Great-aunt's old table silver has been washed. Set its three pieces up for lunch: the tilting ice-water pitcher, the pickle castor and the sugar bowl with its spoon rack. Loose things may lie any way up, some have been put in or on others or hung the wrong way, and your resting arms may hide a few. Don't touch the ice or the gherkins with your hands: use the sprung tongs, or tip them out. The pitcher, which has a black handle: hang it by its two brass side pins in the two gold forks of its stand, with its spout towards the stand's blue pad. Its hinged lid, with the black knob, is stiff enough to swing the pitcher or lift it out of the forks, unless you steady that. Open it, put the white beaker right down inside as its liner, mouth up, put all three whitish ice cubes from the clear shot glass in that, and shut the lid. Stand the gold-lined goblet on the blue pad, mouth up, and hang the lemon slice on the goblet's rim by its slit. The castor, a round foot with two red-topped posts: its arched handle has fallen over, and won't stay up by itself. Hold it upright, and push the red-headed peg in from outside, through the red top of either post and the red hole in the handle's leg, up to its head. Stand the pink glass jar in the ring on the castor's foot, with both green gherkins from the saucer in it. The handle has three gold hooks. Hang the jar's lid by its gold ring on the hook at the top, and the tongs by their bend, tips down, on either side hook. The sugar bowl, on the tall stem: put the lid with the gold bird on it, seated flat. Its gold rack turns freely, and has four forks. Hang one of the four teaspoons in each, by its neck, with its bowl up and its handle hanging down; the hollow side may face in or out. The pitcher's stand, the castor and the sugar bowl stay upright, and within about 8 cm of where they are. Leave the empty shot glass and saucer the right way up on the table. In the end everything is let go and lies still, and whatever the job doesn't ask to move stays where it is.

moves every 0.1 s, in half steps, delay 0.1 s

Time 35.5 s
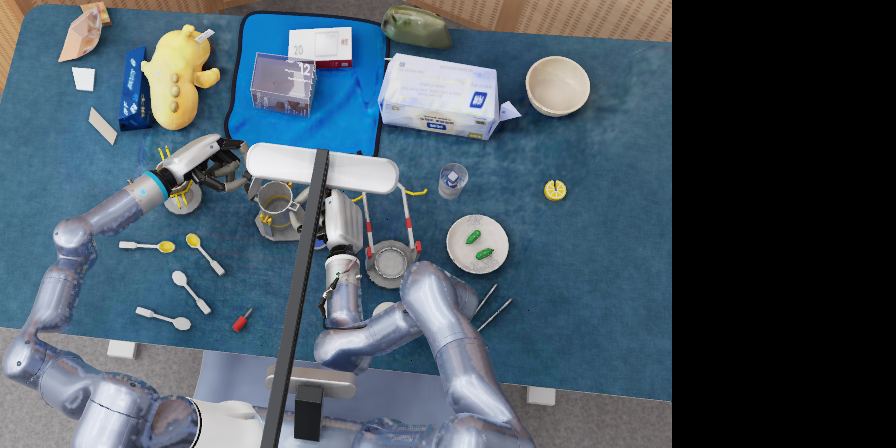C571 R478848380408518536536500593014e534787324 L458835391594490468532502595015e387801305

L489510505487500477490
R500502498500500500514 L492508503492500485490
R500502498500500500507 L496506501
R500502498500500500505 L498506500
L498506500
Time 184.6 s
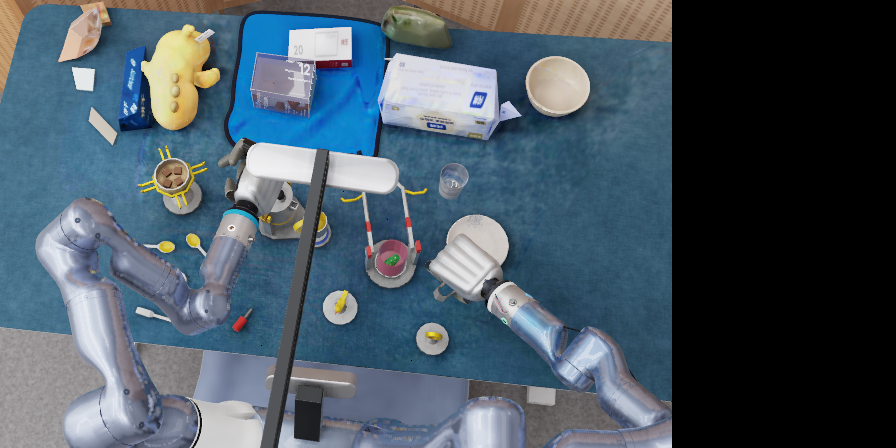C571 R546846342485597482432503573024e604763263 L455830390475594524566499575030e410763343

R534548482521498473500
R530540484523500477500
R532538486523502477500
R529532488526502479500
R527528491528502480500
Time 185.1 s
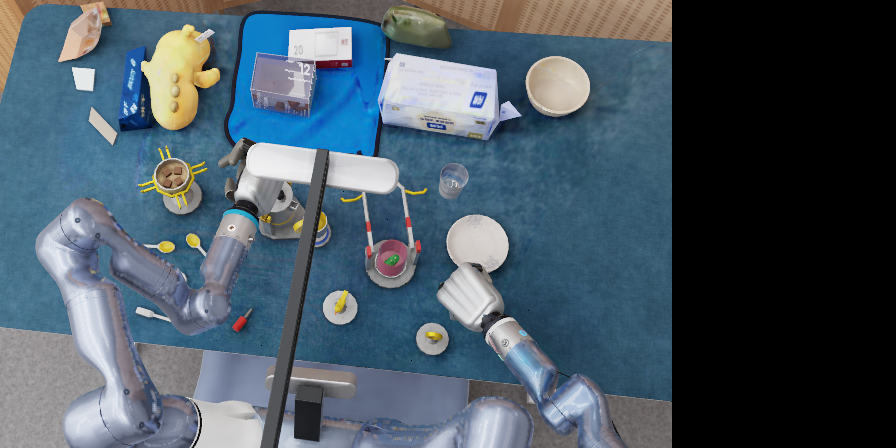C571 R554857338509600503431504572024e596778246 L455830390475594524566499575030e410763343

R525526489526502483500
R521526487524502485500
R511516493513502492500
R509514493511500493500
R511514495515500490500
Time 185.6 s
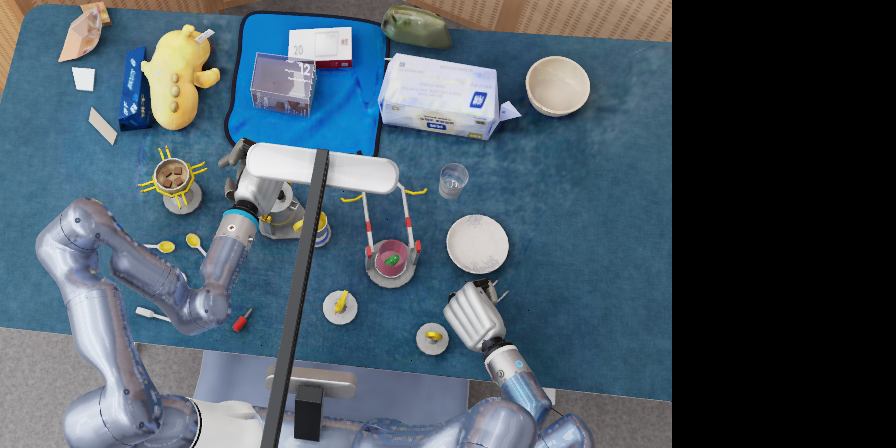C571 R559862337523595522432499573025e585788235 L455830390475594524566499575030e410763343

R511516493509502493500
R507512495507500495500
R508510497509500495500
R509514495507502495500
R505514495505500495500
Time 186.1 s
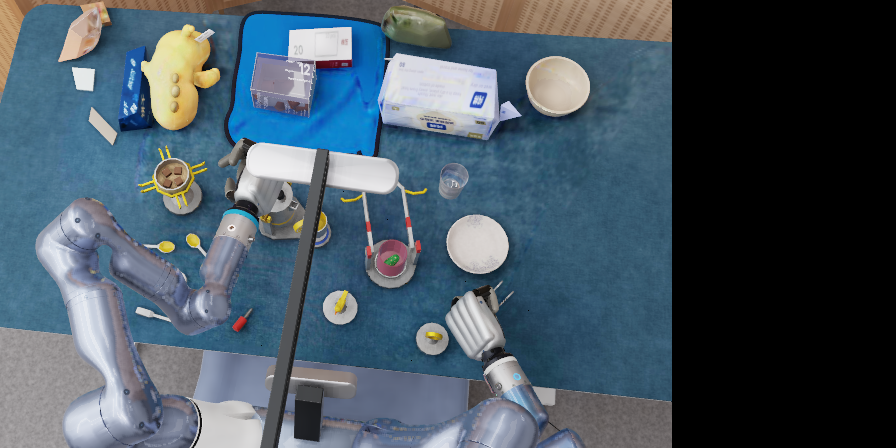C571 R562865336529591531432497573025e580792233 L455830390475594524566499575030e410763343

R503514496
R502512498
R500504500
hold
hold
